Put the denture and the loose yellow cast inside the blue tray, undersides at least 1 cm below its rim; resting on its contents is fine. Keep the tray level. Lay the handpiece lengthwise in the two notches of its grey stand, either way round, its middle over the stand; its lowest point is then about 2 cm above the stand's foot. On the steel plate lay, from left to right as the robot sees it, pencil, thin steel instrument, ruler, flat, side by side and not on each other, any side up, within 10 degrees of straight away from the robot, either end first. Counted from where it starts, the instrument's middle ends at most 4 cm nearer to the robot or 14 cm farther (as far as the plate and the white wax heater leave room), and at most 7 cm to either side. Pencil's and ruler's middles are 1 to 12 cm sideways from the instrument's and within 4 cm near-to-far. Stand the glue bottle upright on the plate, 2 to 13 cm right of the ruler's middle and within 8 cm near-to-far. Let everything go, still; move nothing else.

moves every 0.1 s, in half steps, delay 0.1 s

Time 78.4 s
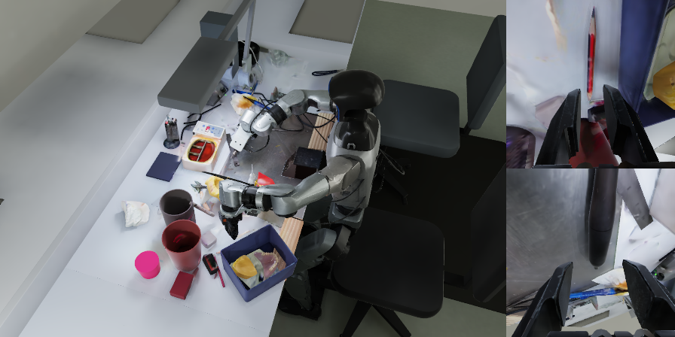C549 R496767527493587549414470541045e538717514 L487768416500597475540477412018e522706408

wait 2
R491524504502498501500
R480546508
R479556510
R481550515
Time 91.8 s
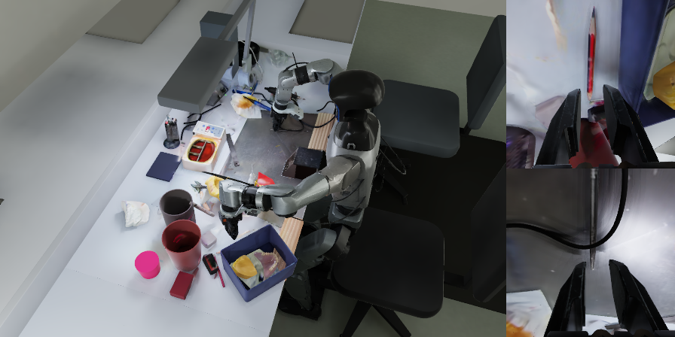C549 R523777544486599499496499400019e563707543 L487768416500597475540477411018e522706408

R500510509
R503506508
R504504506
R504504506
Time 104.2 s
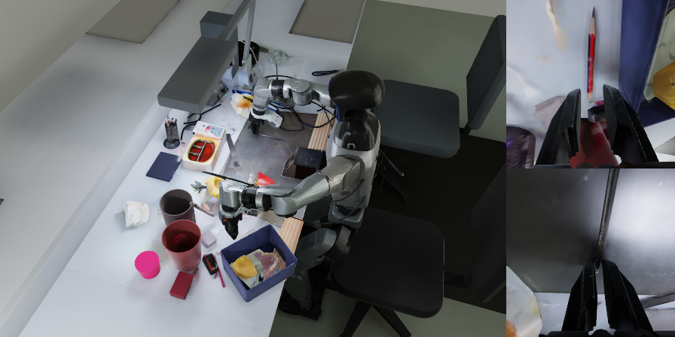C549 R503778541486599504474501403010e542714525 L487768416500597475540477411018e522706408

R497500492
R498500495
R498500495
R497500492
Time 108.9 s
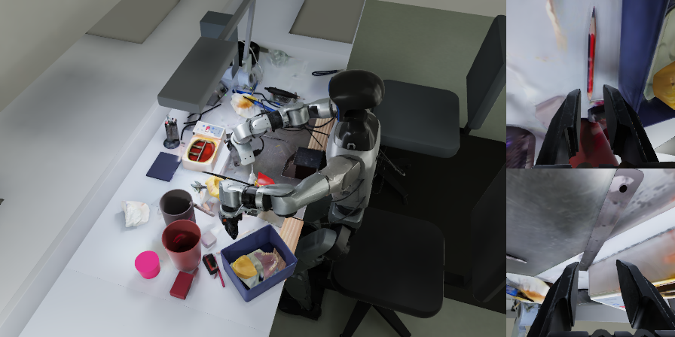C549 R484770514477586546412502453033e538724509 L487768416500597475540477411018e522706408

R496492500
hold
hold
R500522496502502501500
R501546494504504502500
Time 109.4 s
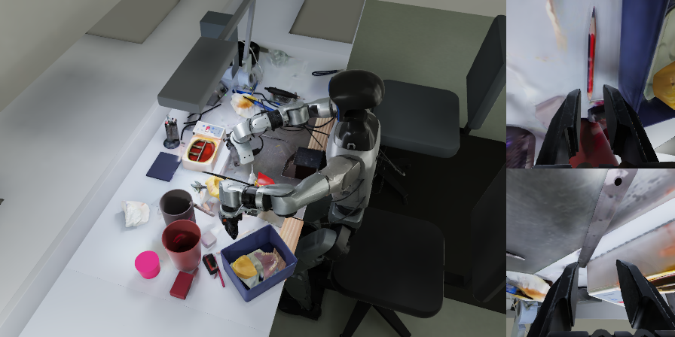C549 R483769514476586545412501453033e538724509 L487768416500597475540477411018e522706408

R502542496504504502500
R504538509504504500500
R502536510
R504534504
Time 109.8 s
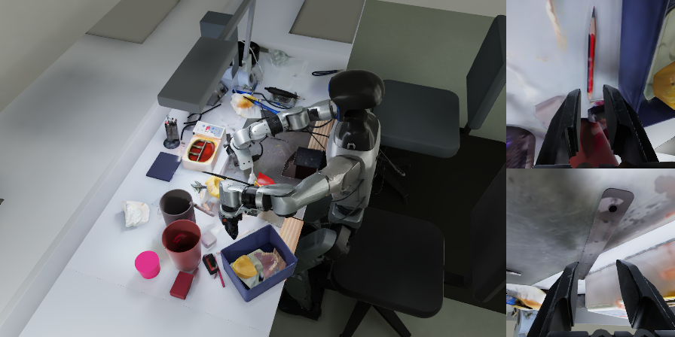C549 R483774513476586546411499454033e538725505 L487768416500597475540477411018e522706408

R504524506
R501510507504498500496
R503506504
R504506502
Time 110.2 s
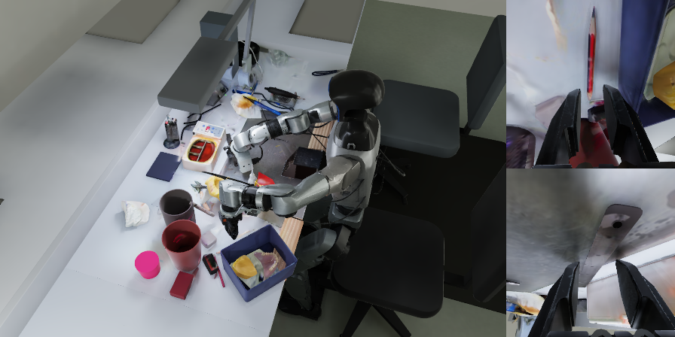C549 R483778513476585546411499455031e538726502 L487768416500597475540477411018e522706408

R504506502
R504506502
R505506503
R504506502501500498471
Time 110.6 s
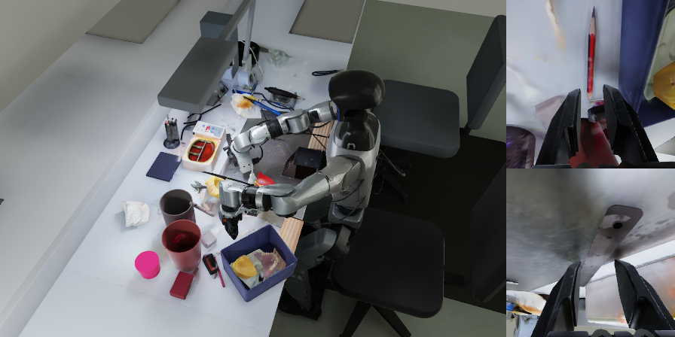C549 R483778513475585547411499454029e538726502 L487768416500597475540477411018e522706408

R504506502499500497471
R504506500499502497480
R504504500499500497481
R504504500499500497481
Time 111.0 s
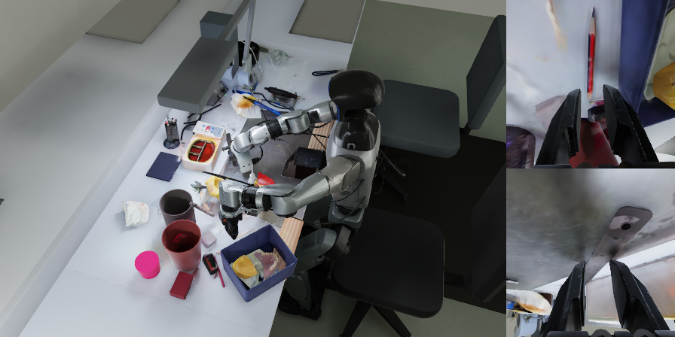C549 R483778514475584548411500454020e538726502 L487768416500597475540477411018e522706408

R509494500
R513482502
R521470502
R525458499
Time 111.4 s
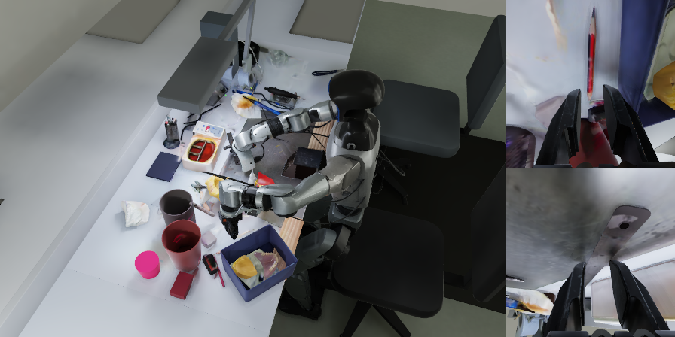C549 R486778515478585548411503455020e539727506 L487768416500597475540477411018e522706408

R512460495498500508490
R496470489498498508490
R488480492498500508490
R489484499501502507490
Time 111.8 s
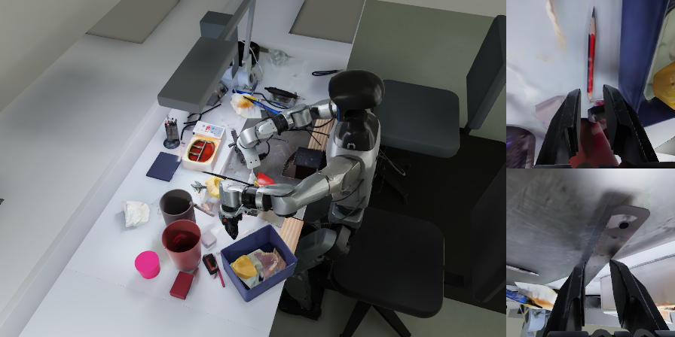C549 R489775515478586547411503454020e541729513 L487768416500597475540477411018e522706408

R489484499501502507490
R489484499499502506490
R490488497
R494492499
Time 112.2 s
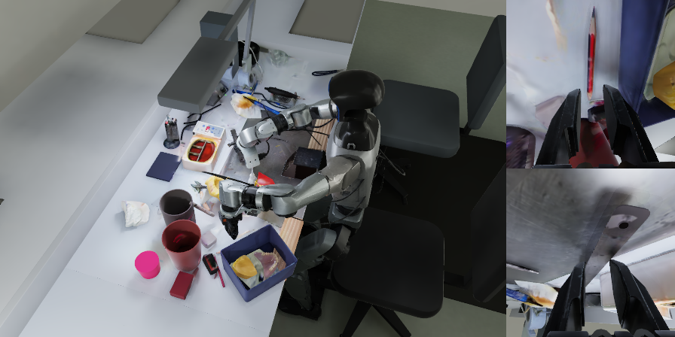C549 R489774515477585547411501455020e541729513 L487768416500597475540477411018e522706408

R496496498
hold
hold
hold
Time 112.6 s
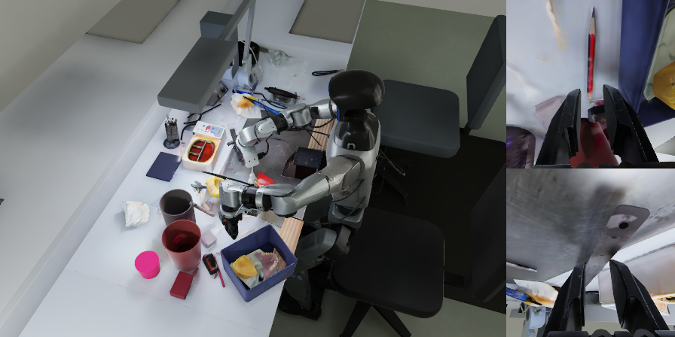C549 R488773515476585547411500455020e541729513 L487768416500597475540477411018e522706408

hold
R512498513500486500490
R523498525500474500490
R537496534501460498490
R538496526499454497490
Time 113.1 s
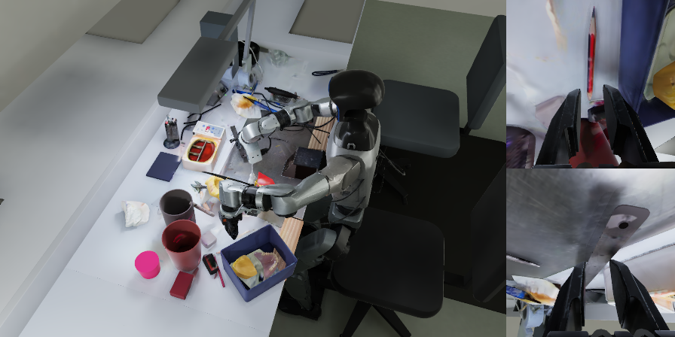C549 R490772519474584547413500451020e543729518 L487768416500597475540477411018e522706408

R541496525497450496490
R542496523495450497490e556472575
R546496525495450497490e561464571
R550502525496452496490
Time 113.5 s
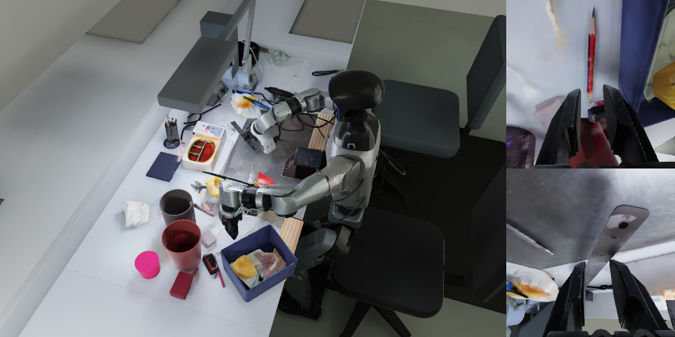C549 R496771526463584539429501430020e553728532 L487768416500597475540477411018e522706408

R550508521496450496490
R552506526497452496490
R555504530499452497490
R553504529498454499490
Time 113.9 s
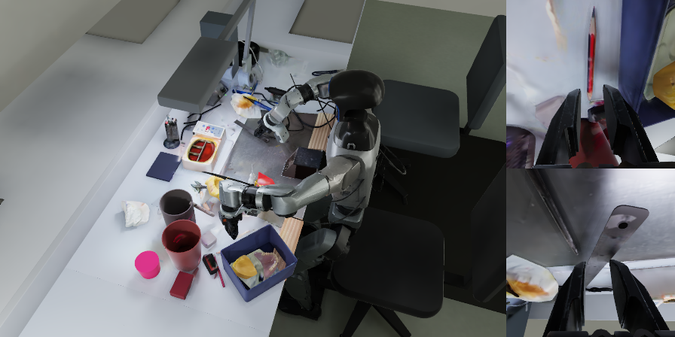C549 R506771533454585525454501411020e566720543 L487768416500597475540477411018e522706408

R535502515498468499490
R531504513498472499490
R530504515498474499490
R535504529501476498490
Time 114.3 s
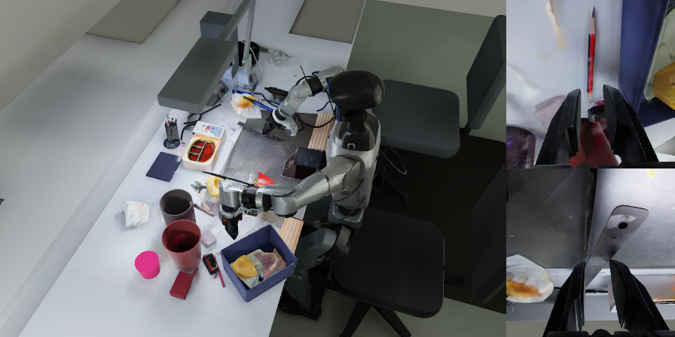C549 R512771536449585514474500404020e574715546 L487768416500597475540477411018e522706408

R525502517500482500490
R520508514500488500490
R518512513500494500490
R515512514500496500490
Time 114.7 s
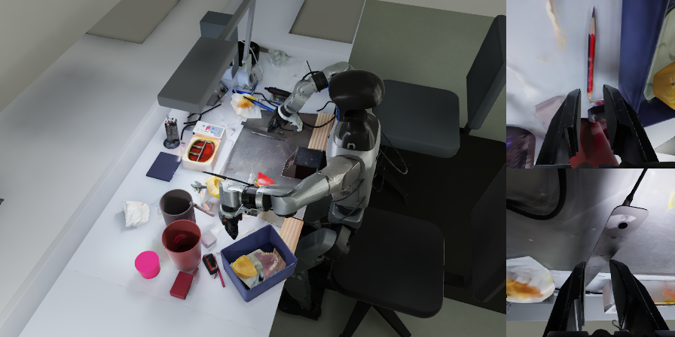C549 R516772539448585508485500401020e578712547 L487768416500597475540477411018e522706408

R513512513
R513512513501498498490
R513512513
R514512516501498498490
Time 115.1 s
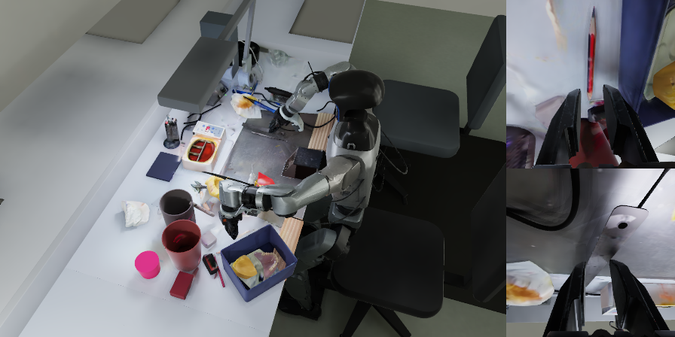C549 R517773539447585506488500401020e580712547 L487768416500597475540477411018e522706408

R514512516
R512508515
R509506513
R509504513
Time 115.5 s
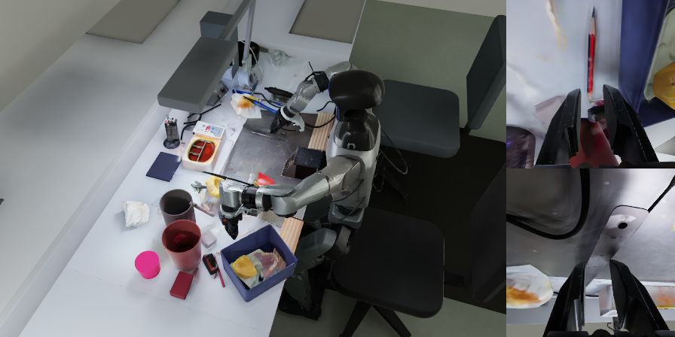C549 R518774540447585505490500400020e581712547 L487768416500597475540477411018e522706408

R510504512
R508504511
R504502509
R502500505
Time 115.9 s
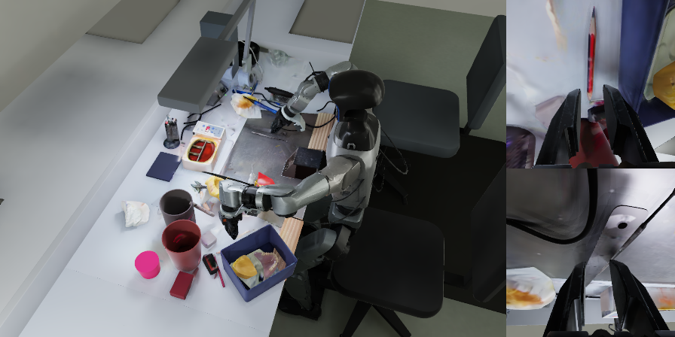C549 R519775541448585506490500401020e581712547 L487768416500597475540477411018e522706408

hold
hold
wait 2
R502506501
R502510501
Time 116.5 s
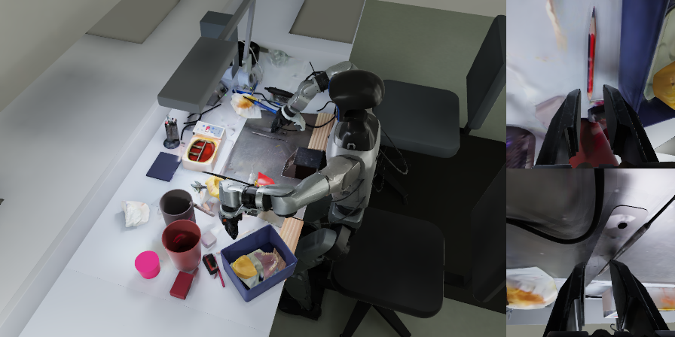C549 R519775541448585506489501401020e581712547 L487768416500597475540477411018e522706408

R499514502
R498510499
R499512497
R501512498
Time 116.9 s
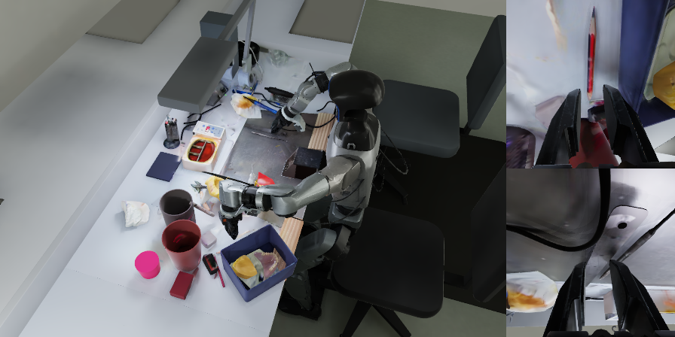C549 R519776542448585507488501401020e581713547 L487768416500597475540477411018e522706408

R499512497
R499510497
R500508496
R500506496
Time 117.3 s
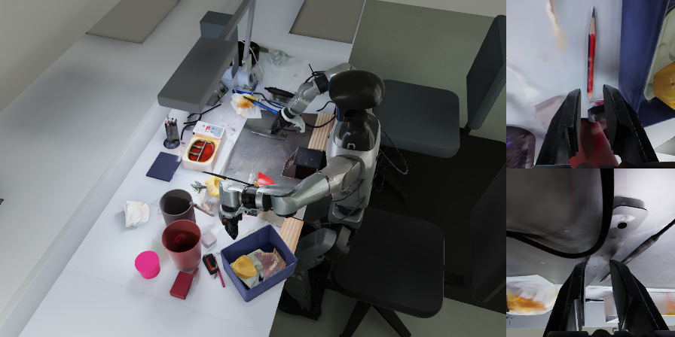C549 R519778542448585507488501401020e581713547 L487768416500597475540477411018e522706408

R500506496
R500504496
R499504497
R501502498500498500514
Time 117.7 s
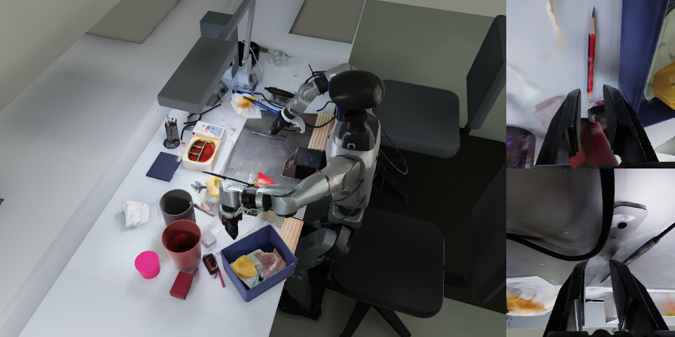C549 R519778542448585507488501401020e581714547 L487768416500597475540477411018e522706408

R501502498500498500506
R502502496
hold
hold
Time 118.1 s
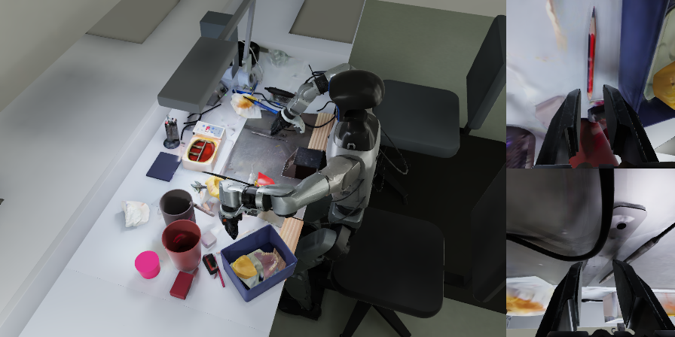C549 R519778542447585506489500401026e581714547 L487768416500597475540477411018e522706408

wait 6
R500486500
R497470501
R480454481500492496500
R462442461498486495500
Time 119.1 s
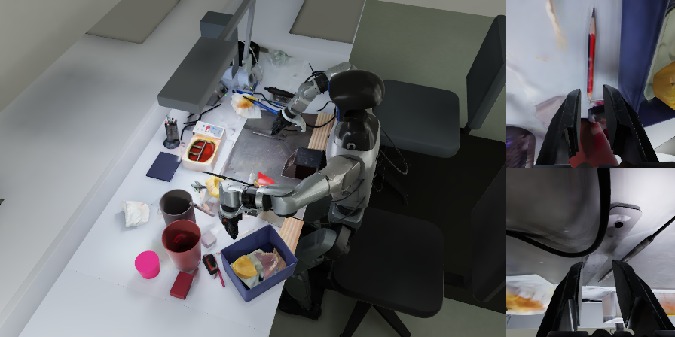C549 R519776541448585506490501400025e580713547 L487768416500597475540477411018e522706408

R457464438498478490512
R463490435498476486512
R464504437499476484507
R471502436499476488500
